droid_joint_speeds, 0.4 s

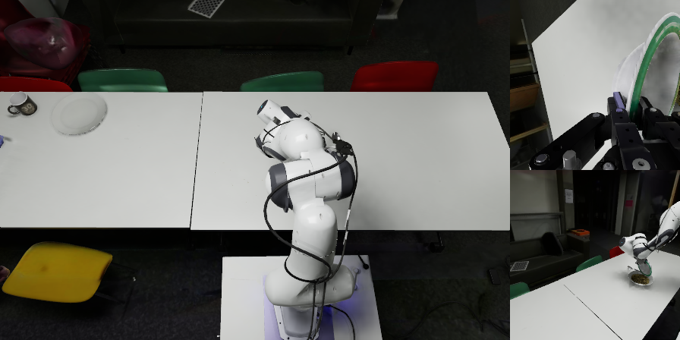R joints 4 25 1 -111 -50 102 50, 534 -138 193, -25 -76 -60, 19 56 -80, 14. Camera -123 156 1364, 45 0 -89, -1 -100 0

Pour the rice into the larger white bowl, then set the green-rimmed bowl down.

[0.00, 0.00, -0.01, 0.00, 0.00, 0.00, 0.00, 1.00]
